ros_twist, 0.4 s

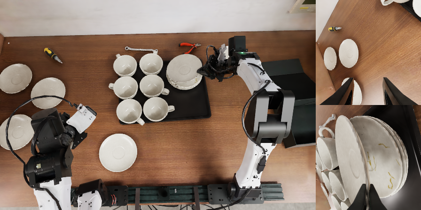R 488 -152 98, 27 63 -73, -29 -67 -69, 4. L 237 309 240, 64 17 -75, -49 -66 -57, 36. Camera 31 24 920, 35 1 -94, -2 -100 -1

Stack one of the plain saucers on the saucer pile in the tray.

right_twist: {linear: {x: 0.001, y: 0.001, z: 0.002}, angular: {x: 0.01, y: -0.01, z: 0.00}}
right_gripper: {position: 0.044}
left_twist: {linear: {x: 0.000, y: 0.000, z: 0.000}, angular: {x: 0.00, y: 0.00, z: 0.00}}
left_gripper: {position: 0.036}
